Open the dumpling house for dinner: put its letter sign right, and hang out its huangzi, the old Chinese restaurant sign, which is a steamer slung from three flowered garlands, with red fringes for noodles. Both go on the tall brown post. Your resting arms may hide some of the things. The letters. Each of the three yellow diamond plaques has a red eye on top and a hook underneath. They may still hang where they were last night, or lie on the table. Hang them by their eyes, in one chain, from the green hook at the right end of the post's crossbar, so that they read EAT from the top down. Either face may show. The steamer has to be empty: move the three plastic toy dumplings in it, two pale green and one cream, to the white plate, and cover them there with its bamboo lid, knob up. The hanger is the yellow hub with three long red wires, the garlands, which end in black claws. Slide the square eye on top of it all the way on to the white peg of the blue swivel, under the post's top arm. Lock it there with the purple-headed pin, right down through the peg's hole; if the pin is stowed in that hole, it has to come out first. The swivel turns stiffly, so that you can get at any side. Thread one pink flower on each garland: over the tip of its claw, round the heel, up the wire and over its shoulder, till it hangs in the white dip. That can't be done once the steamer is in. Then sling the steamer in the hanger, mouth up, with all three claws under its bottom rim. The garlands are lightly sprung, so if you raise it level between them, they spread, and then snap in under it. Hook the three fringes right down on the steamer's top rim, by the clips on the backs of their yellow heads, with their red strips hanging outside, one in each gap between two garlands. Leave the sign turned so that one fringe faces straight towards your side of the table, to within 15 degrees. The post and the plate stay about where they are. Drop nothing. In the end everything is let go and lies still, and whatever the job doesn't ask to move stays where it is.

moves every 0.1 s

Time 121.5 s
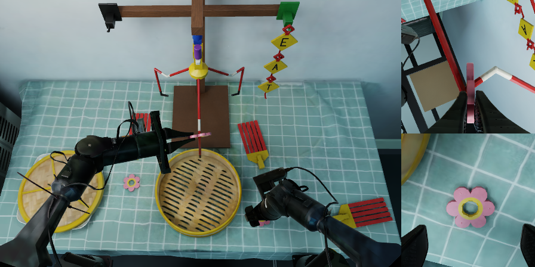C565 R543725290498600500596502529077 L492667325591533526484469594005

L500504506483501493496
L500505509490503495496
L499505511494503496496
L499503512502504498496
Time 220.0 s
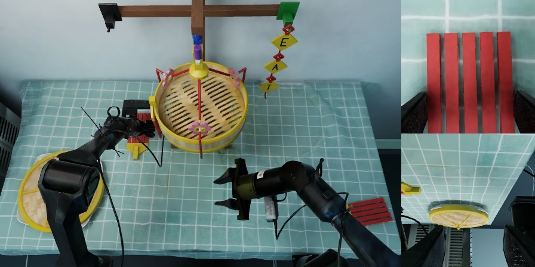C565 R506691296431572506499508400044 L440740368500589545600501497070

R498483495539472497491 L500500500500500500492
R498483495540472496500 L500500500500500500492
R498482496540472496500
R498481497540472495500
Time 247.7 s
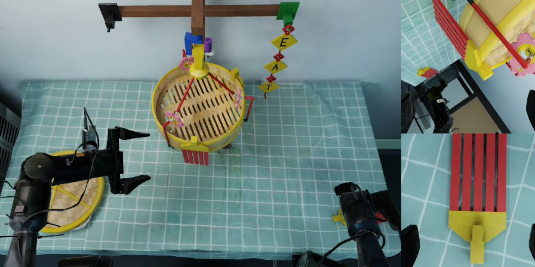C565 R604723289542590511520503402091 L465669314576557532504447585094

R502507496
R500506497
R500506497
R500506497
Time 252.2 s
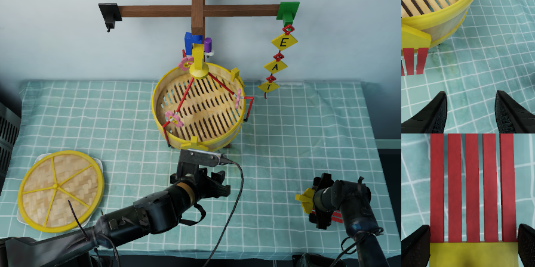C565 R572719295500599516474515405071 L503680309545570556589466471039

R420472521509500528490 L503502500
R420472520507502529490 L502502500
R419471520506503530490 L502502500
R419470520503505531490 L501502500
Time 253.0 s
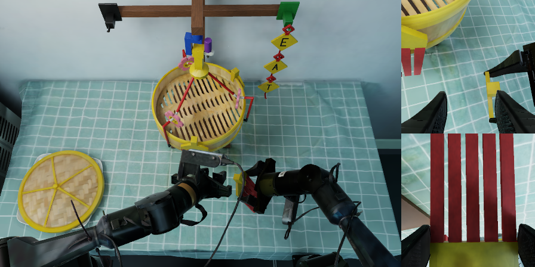C565 R522704304442580517463494407071 L504681309545569556589466470039

R453480512495509519490
R473487510498507511490
R487491509500505505490
R496493508502503502490
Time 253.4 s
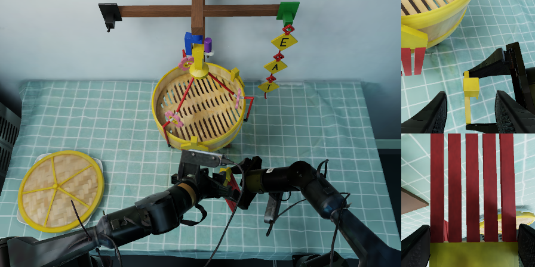C565 R513702305434573517460485410071 L504681309545569556589466470039

R499494508502503501490
R499494507503503501490
R499494507503503501490
R499495506502502501490
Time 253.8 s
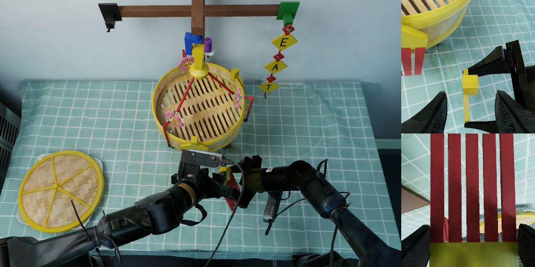C565 R513701307434573519459486410071 L504681309545569556589466470039

R499496503
R500497501
hold
hold
L506507505501499498500
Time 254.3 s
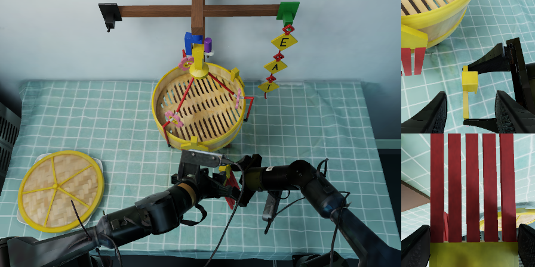C565 R513701307434573519458486410071 L504681309545569556589466470039

L512513508501499496500
L513514509501499495500
L511514508501500497500
L508512508
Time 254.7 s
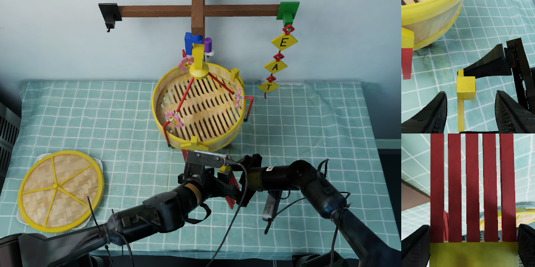C565 R513700307434573520458486410071 L508686311548567557588463470039

L506511507
L504509506
L503507506
L503506506
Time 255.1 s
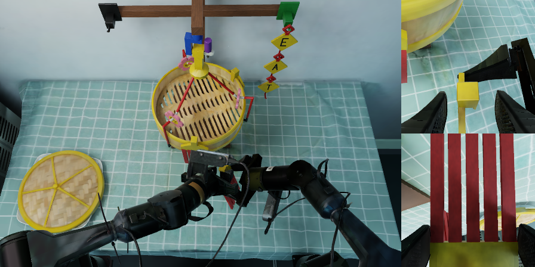C565 R513700307434573520458486410071 L509689312548567557588463469039

L503506506
L503507506
L503506506
L502504504
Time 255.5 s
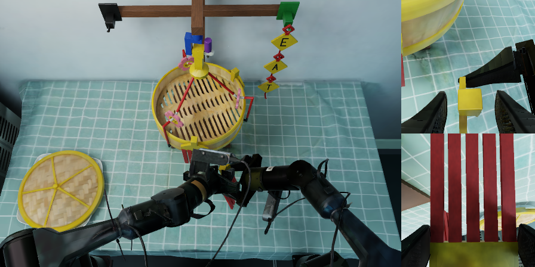C565 R513700307434573520458486410071 L510691314548567557588463469039

L501502503
hold
hold
L500500501500499500469
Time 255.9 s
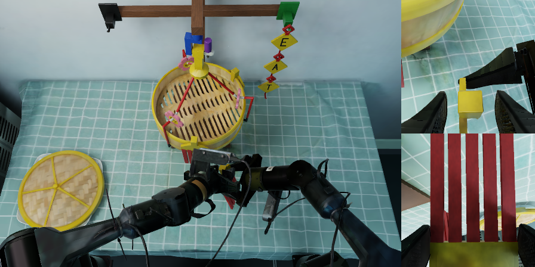C565 R513700307434573520458486410071 L510691314548567557588463470032

L500500501500499500469
L500500501500499500482
L500499501500499500491
L500499500500499500491
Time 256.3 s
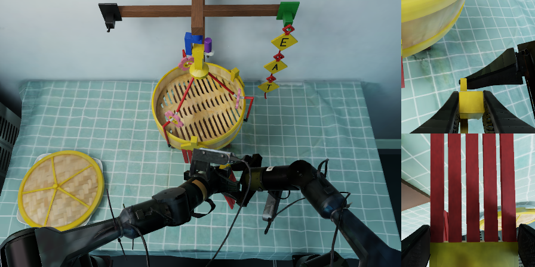C565 R513700307434573520458487410071 L510691314548567557588463470017

L500500500500499500492
hold
hold
hold
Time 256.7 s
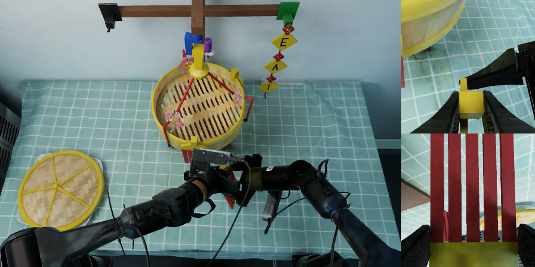C565 R513700307434573520458487410071 L510691314548567558588463470017

hold
R499500500500500500524
R500500500500500500524
R500500500500500500516
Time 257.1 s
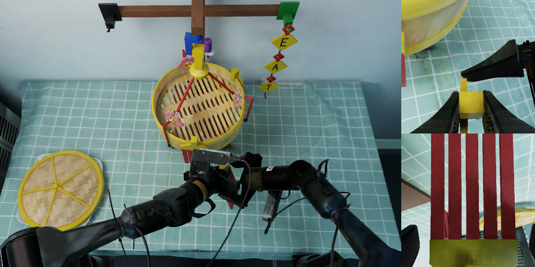C565 R513700307434572520458487410092 L510692314547567558588463471017

L500497500
L500497500
L500497500
L500498500
L493487496505505504490
L485477492510509508490
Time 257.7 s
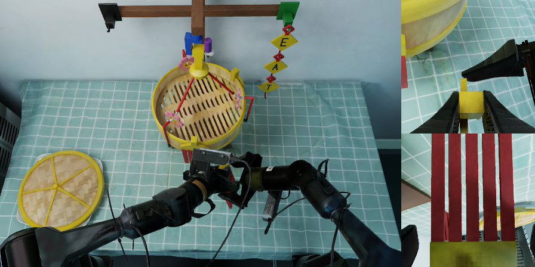C565 R513700307434572520458487410093 L509690314546567558589466468017

R506494496499499500500 L475457495516511510490
R512488491498498499500 L470442498519512509490
R517483493499499499500 L467431502514506502490
R519482498501501499500 L467426504507500495490
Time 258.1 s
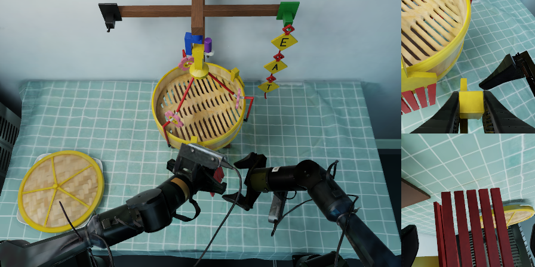C565 R516696305433572518459485410093 L500671315549559564586479454017

R514489501 L465425507500494489490
R508495501 L465426508495491486490
R504499501 L463428509495492488490
R503500501 L462430510496494490490
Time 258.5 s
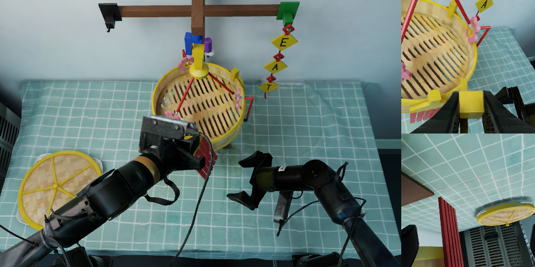C565 R518694305433572520458486410093 L489646319550554568587465464017

R502500502 L459432515503498497490
R502501501 L458434519508501503490
R502501501 L460444531518505514490
L464457543524507522490
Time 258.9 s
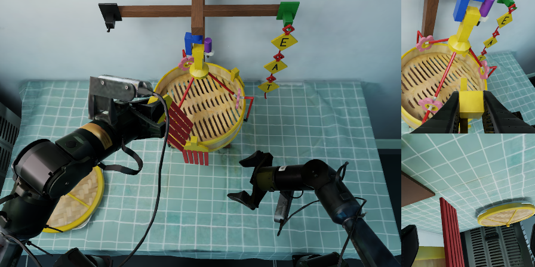C565 R518694305434572520458486410093 L474622328547546575588473461017

L474483558522506521490
L483502567517504516490
L491524571502497497490
L495536571491492482490
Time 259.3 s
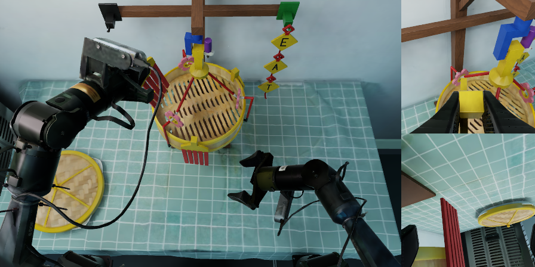C565 R518694306434572520458487410093 L467623349543542580590489457017

L494550567485492481490
L493558564485494487490
L492554552495502507490
L492546543505510524490
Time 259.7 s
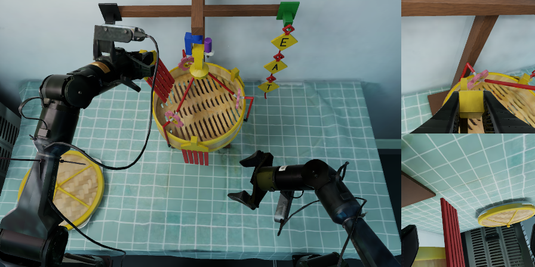C565 R518694306434572520458487410093 L465642368542550576591479463017

L494540535511517533490
L495536532512519535490
L495542535505514522490
L494551539497509510490
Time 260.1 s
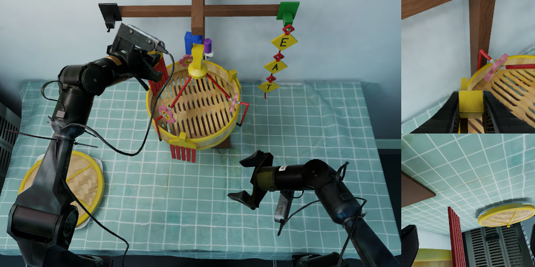C565 R518694306434572520458487410093 L468650376545553572584504445017

L487555538493504506490
L482560535491502507490
L479557525492501510490
L476556519492501512490
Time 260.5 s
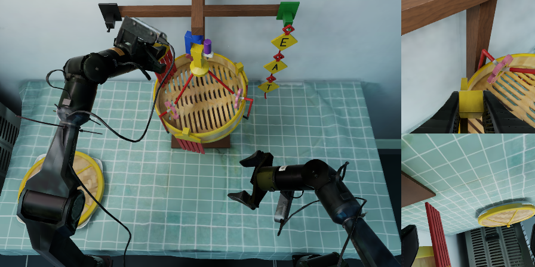C565 R518694306434572520458487410093 L471651382551550571581499442017

L475556517491499512490
L475556516491499512490
L475556516491499512490
L474556516491498512490
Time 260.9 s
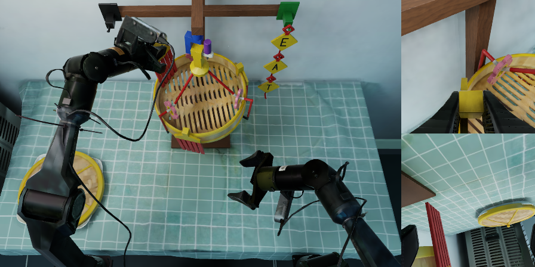C565 R518694306434572520458487410093 L471651382551550570581499441017

L474556516492498512490
L474556516492498512490
L474556516492498512490
L474556516492498512490
L474556516492498512490
L474555516492498512490
L474555516492498512490
L500500500500500500490
L500500500
L498506502
L497507503
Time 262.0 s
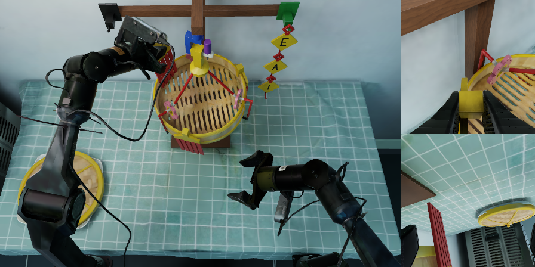C565 R518694306434572520458487410093 L471651382551550570581500441017

L497507503
L497507504
L498506501
L499504499
L500503497
L501502495
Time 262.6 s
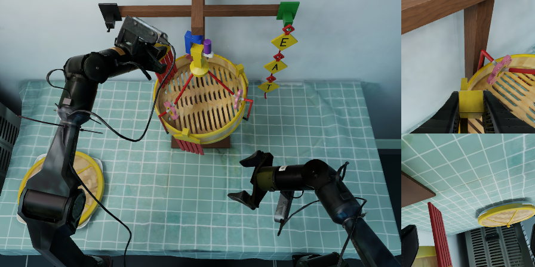C565 R518694306434572520458487410093 L471651382551550570581500441017

L502500493
L502499493
L501494492500500499490
L501489490
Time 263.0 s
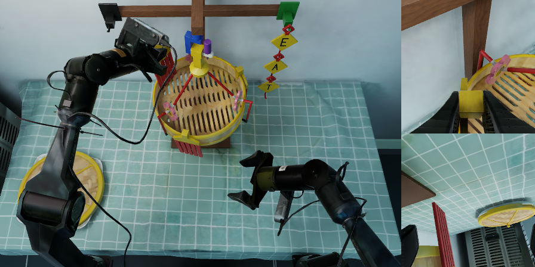C565 R518694306434572520458487410093 L471651380550551570581501441017

L500482489502500497490
L499475488503500496490
L498470489504500496490
L497467489505500495490
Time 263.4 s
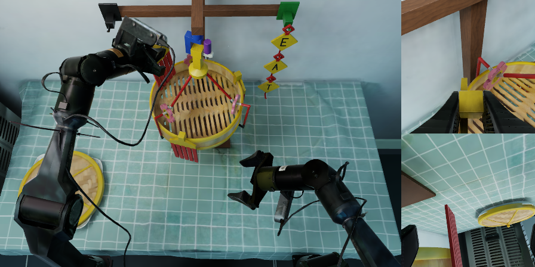C565 R518694306434572520458487410093 L471648378550551570581501441017

L497465489505500495490
L497464489505499494490
L498464489505500494490
L498465489506500494490
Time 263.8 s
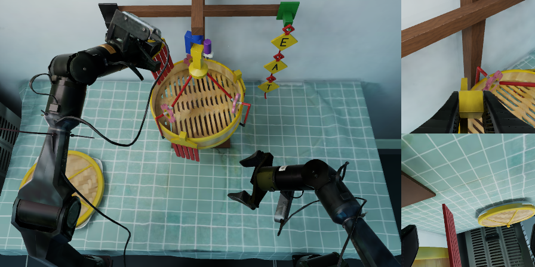C565 R518694306434572520458487410093 L469640377551547572581501442017

L499472491505500495490
L501480492503500496490
L503485493502500497490
L503488494501501497490
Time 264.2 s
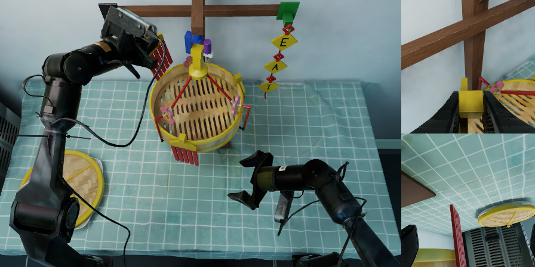C565 R518694306434572520458487410093 L469636376551544574581502442017

L503489494501501497490
L503490494501501497490
L502492495
L501493496
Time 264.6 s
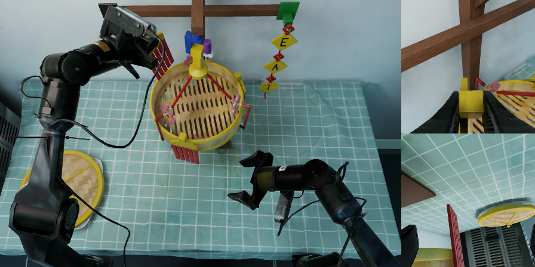C565 R518694306434572520458487410093 L469634375553543574581501441017

L501496498
hold
hold
hold
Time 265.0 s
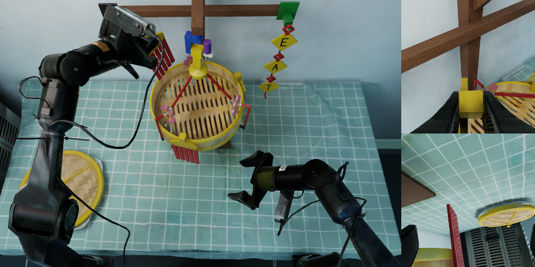C565 R518694306434572520458487410093 L469634375553542574581500441017

hold
hold
hold
hold
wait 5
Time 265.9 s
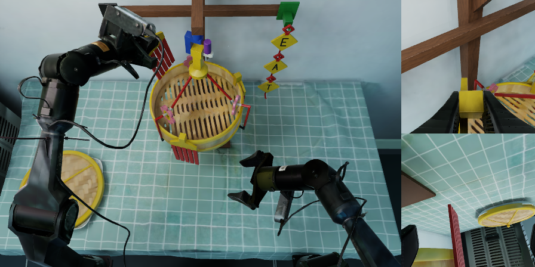C565 R518694306434572520458487410093 L469634375553542574581500441017

R502496504512491498460 L489497506500491499490
R504492509524482496460 L478494512500483499490
R506488513535475494460 L469495515498477500490
R506484515539474494468 L466496514497474501490
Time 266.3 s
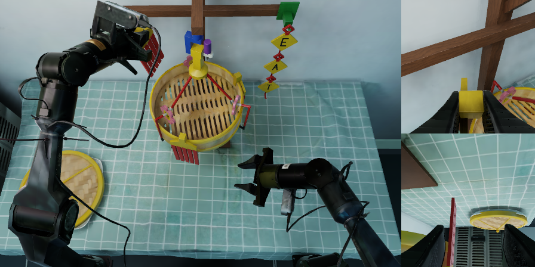C565 R520693308433570524476510404041 L462632378539543581590499457017

R506482516540474493481 L470509509491475503490
R506482517541475492493 L473525504485476506490
R507481518542475491500 L483538504484485507490
R508481518542476490500 L491543505487492507490
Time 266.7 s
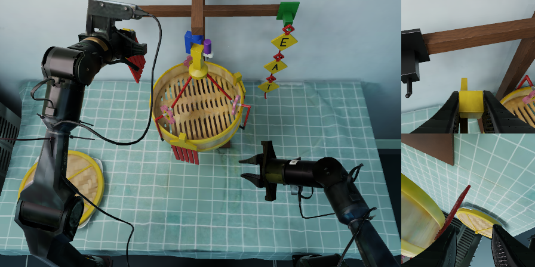C565 R523689312431564533506551414029 L454637378519554582598499478017

R508481518542477488500 L500543507493501506490
R508481518543478487500 L506544508496507506490
R508481519543478486500 L508542508499511505490
R509480520543479485500 L510536506501514505490
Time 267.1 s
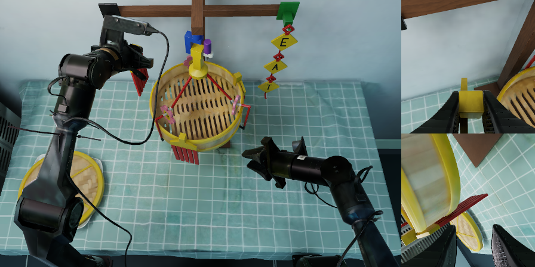C565 R526685318429557541534579449029 L456652380521561576596502472017

R509480520543480484500 L508533506502514504490
R509481520543481484500 L507533506502514504490
R509481520543482483500 L506534505501512503490
R509481520543482482500 L505535504500510503490
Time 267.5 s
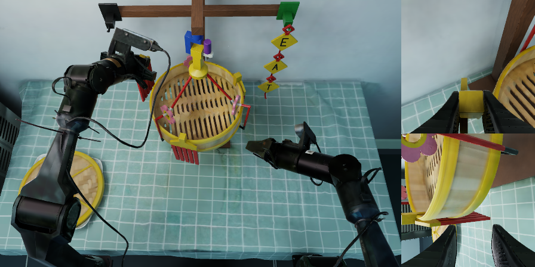C565 R529680324428549548555583498029 L459663381531561573591504458017

R509482521543483480500 L503524503500507502490
R510483521543484479500 L501514503501504502490
R509484522542486479500 L499507503
R509484522542486478500 L499507502
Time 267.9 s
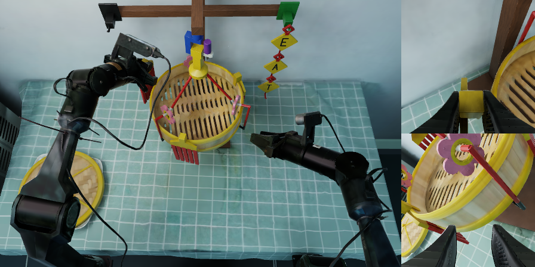C565 R532675330427541555567559545029 L459666381534561572589505454017

R507485523542487478500 L499507502
R506486524542488477500 L499506502
R504489526537490480500 L499505501
R503492527533493482500 L499504501
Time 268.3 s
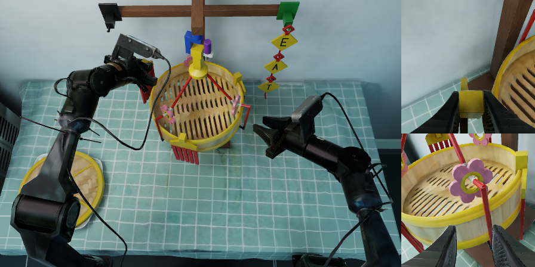C565 R534671337427533560567517572029 L459667381534561572588506454017

R494498527521496489500 L499504501
R486503525511499494500 L500502501
R479507522504499499500
R477508520
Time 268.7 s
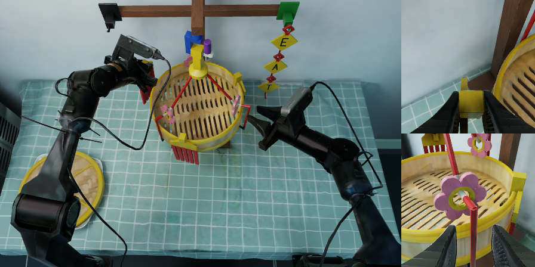C565 R530672345428530562566503575029 L459668381533561572588506454017

R484505513
R492502508
R497500504
R498499503
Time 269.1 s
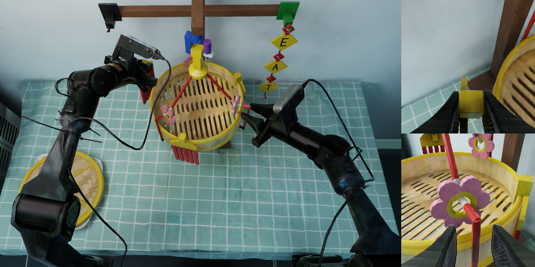C565 R527673347427530562566503576029 L459668381533561572588506454017

R498499502
R499499502
hold
R500500501500500500495
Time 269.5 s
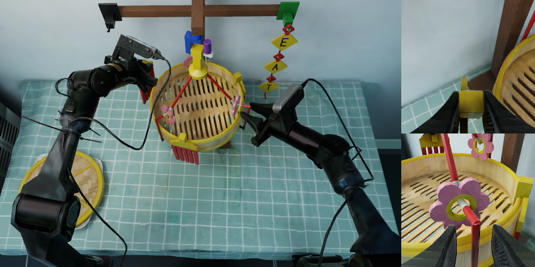C565 R527673347428530562566502575028 L459668381533561572588506454017

R500500500500500500495
R500500500500500500492
R500500500500500500492
R500500500500500500492
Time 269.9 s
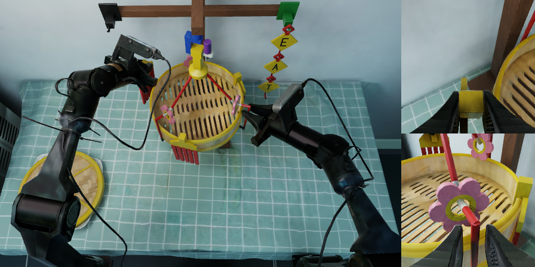C565 R527673347428530562566502575017 L459668381533561572588506454017

R500500500500500500492
R500500500500500500493
R500500500500500500495
R500500500500500500495
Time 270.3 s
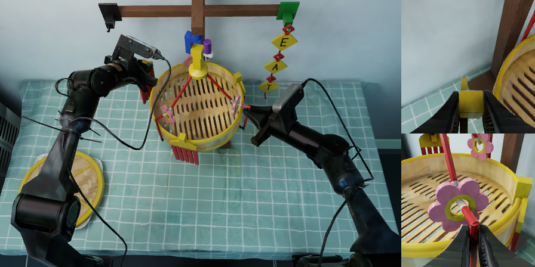C565 R527673348428530562566502575007 L459668381533561572588506454017

R500500500500500500495
R500500500500500500495
R499500500500500500495
R499500500500500500495
R500500500500500500506
hold
R501500505499498500500
R502500511
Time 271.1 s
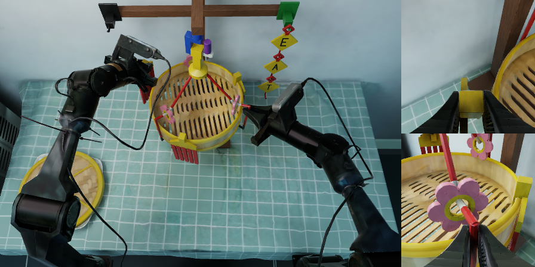C565 R527673348427530562565502576006 L459668382533561572588506454017

R503499516500497500500
R504498518500497501500
R505497518
R505496517500498501500
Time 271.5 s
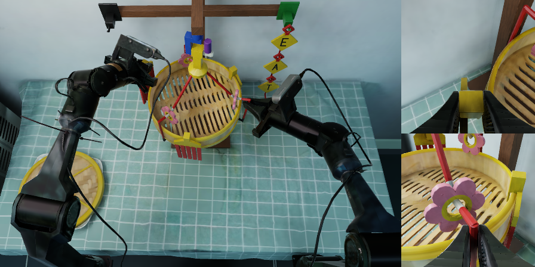C565 R527674354426531559563501578006 L459668382533561572588506454017

R504496514
R503497509
R502497507
R502496507
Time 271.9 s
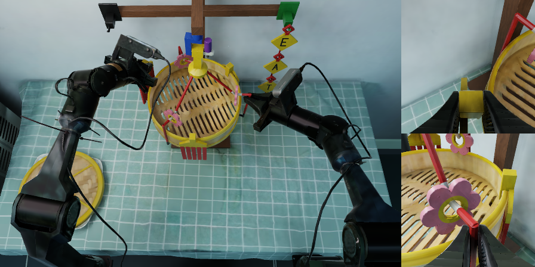C565 R528674358425531559562500579006 L459668382533561572588506454017

R503496508
R503497508
R502497508499499501500
R502497505
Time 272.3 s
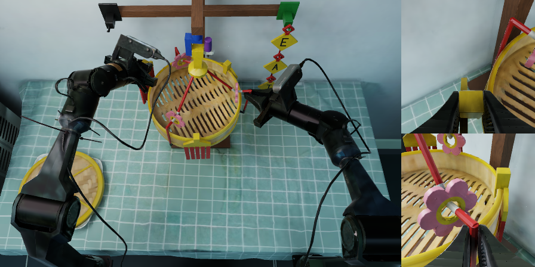C565 R528674360425531558562500579006 L459668382533561572588506454017

R502497502
R502497500
R502497500
R502497500
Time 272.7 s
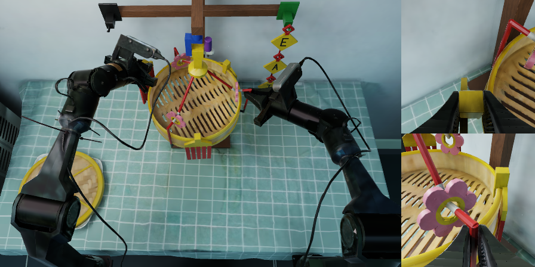C565 R528674361425531558561500579006 L459668382533561572588506454017

R501498500
R501498499
R501498500
R501498500
